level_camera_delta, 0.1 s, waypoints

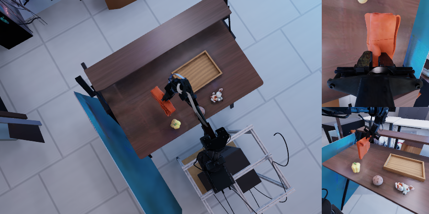R 27 1014 164, -36 89 -27, -71 -45 -54, 9. Camera 1171, 0 99 12, 100 0 0

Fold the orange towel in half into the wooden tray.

R500500498500500498491
